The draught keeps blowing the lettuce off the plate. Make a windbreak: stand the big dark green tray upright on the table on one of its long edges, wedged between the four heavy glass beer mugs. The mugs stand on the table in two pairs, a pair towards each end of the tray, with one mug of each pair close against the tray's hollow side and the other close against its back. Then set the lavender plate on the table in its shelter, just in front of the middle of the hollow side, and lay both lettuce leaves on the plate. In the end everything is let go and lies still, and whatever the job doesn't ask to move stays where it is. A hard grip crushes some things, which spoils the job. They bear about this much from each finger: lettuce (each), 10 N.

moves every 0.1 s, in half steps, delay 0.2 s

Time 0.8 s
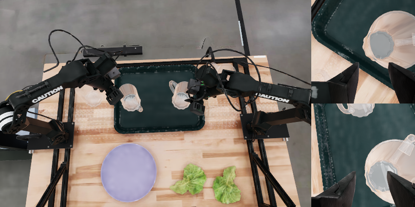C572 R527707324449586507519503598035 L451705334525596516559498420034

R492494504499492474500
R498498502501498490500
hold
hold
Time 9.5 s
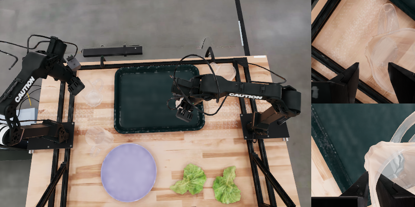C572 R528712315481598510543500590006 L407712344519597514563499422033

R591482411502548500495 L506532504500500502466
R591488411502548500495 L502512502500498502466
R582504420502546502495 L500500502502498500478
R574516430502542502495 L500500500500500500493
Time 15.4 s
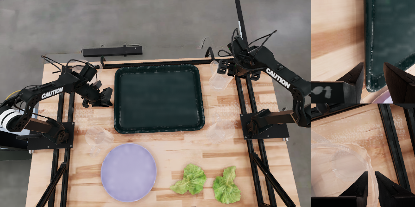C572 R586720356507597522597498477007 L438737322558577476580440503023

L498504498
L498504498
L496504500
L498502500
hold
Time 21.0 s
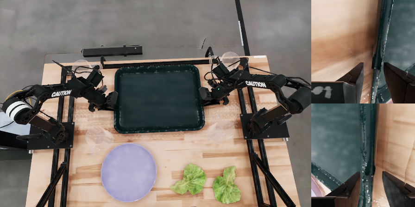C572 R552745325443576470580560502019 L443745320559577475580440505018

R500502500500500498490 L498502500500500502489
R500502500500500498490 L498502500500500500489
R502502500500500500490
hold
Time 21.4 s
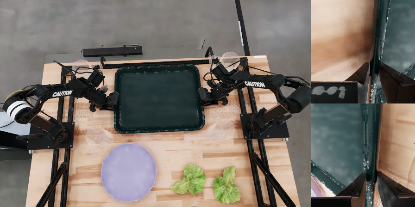C572 R551745324442576470579561502011 L444745320559577475580440504012

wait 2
R500490500 L498490500
R500478498502500498490 L500478500502500502490
R498466504514500501490 L502466504514500501490
R500462504524500501490 L502460506524500501490
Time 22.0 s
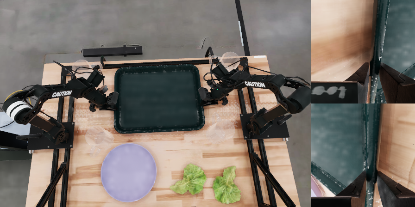C572 R551744325442576470579561502011 L444744320559577475580440504012

R499460510536500502490 L499460510536500502490
R499462510542502502490 L499460514542500500490
R499462514548502502490 L497460520546502500490
R499460516550502503490 L497458526548502502490
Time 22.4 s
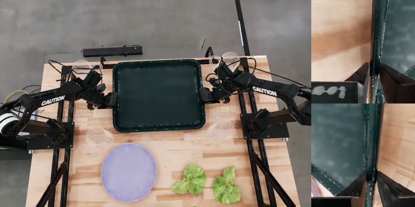C572 R551737325442580484579560513011 L444737321558581489581441493012

R497462520550502501490 L496458530550502503490
R497464522548502500490 L494462530550502501490
R497462526550502503490 L494464534550502501490
R497462526550502503490 L496462534550504501490
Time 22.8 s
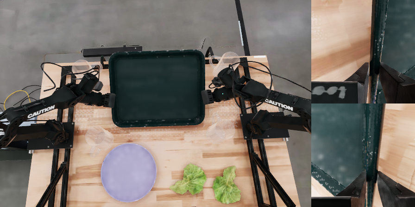C572 R550730329442580512579553531012 L443730326557581515581448474012

R497462528550502501490 L496460538552504503490
R496460530550504501490 L496460538552504501490
R496462530550504501490 L496462538550504501490
R496466530550502501490 L496468538550502501490
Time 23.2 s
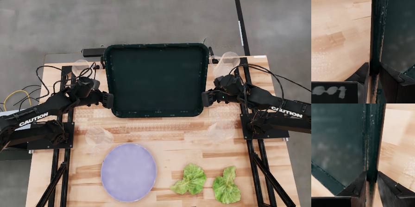C572 R549723334441571538579540547012 L442723333557572541581461456012

R496470530550502501490 L498470536550502501490
R498474530550502501490 L498474536550502501490
R499480528550502501490 L498480534548502500490
R499486526548502500490 L498486530548502500490
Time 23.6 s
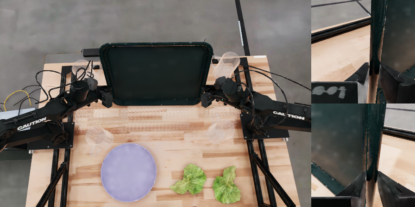C572 R548717340442554561579521557012 L441717340557554561580479444012

R499496520538500500490 L499496522540502500490
R499504516530500500490 L501502516532502500490
R500506508518500501490 L502506508518502499490
R500508504510500501490 L502508504510502501490
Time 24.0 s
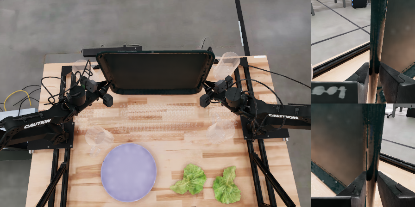C572 R548716345442534574579503561011 L441716346558535574579497439012

R500506502 L502508500
R500506502 L502504500
hold
hold
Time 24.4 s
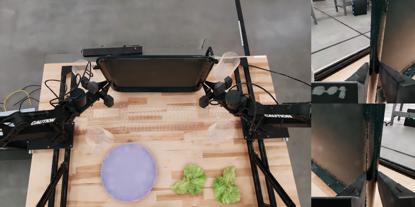C572 R548717346442529576579499561011 L441718347558530576579501438012

hold
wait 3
L500500500500500500531
L500500500500500500531
L500500500500500500525
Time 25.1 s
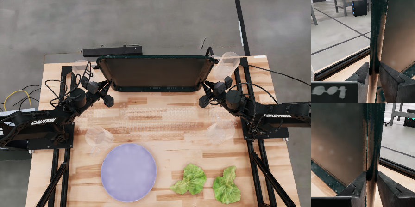C572 R548718346442529576579499561011 L441718347558529576579502439014

L500498500500500498506
hold
hold
hold
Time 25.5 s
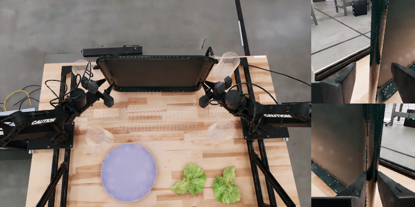C572 R548717346442528576579499561011 L441718347558530576579502439041

L483490485
L468480468
L451456485494502508493
L443432511489506515493
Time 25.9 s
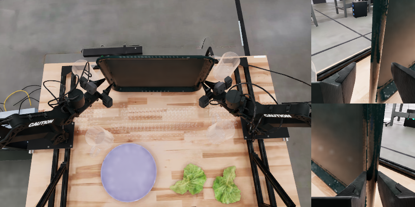C572 R548717346442528576579499561011 L439716345559529576579502438041

L440416537485508521495
L445404553487510519500
L443410565485512519500
L436422569483514523500
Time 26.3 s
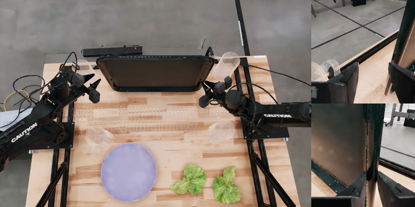C572 R548717346442528576579499561011 L428703348557541571577504436034

L432484571476520533500
L432542573470526540500
L429568556459534548500
L424560540453538554500
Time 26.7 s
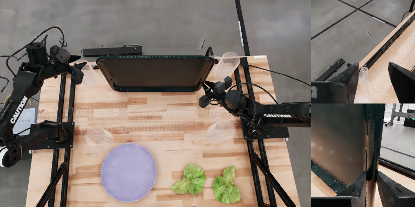C572 R548717346442528576579499561011 L415694362555561556568507427034

L433542523458536544500
L441532513466530534500
L470514506483516517500
L492504504494506508500
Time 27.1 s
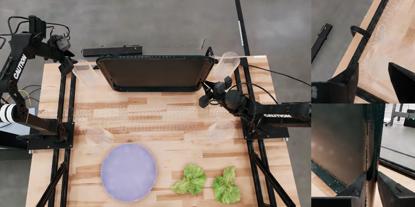C572 R548717346442528576579499561011 L401705369541589521546500411034

L502498502
hold
hold
hold
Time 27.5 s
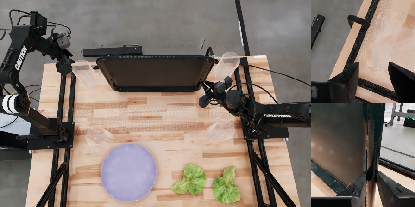C572 R548717346442528576579499561011 L399706370537592514541497409034

L506520504502500498500
L512540509504498498500
L518550509
L522548509
L522548509
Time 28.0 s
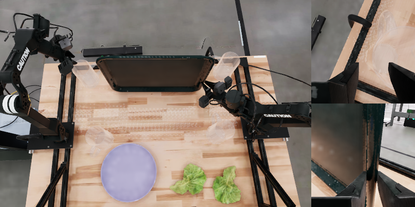C572 R548717346442528576579499561011 L400711371538591516542499409034

L522546509
L512528507500500500466
L504510502500500500466
L500500502500500500478
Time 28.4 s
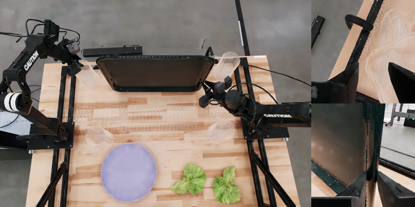C572 R548717346442528576579499561011 L405720372538591516542499409028

L500500500500500500491
L500500500500500500491
L500500500500500500491
L504474500
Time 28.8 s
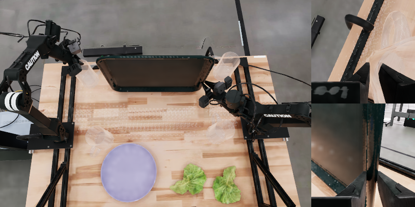C572 R548717346442528576579499561011 L405720372538591516542499409010

L508450500
L542444504502510500491
L576454502500518500491
L608470512502524500491
L619484518502524500491
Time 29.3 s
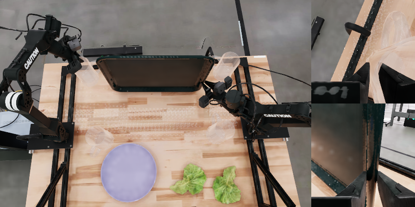C572 R548717346442528576579499561011 L409713373537592514538499408010

L623488528502526498491
L620484532500526498491
L619492514502526498491
L622504494502526498491
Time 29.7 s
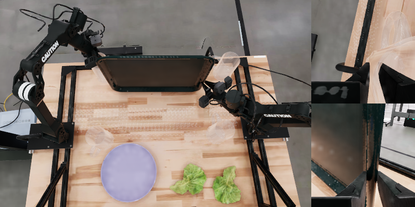C572 R548717346442528576579499561011 L432711377539592507522499402010

L599516485502522498491
L573516488502514498491
L536522494500506498491
L516528497
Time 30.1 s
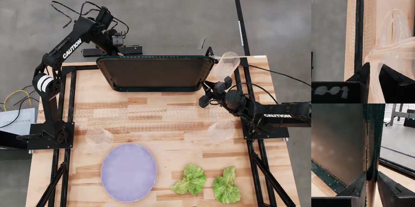C572 R548717346442528576579499561011 L453714377539592501505498400009

L502524500
L502514500
L504504498
hold
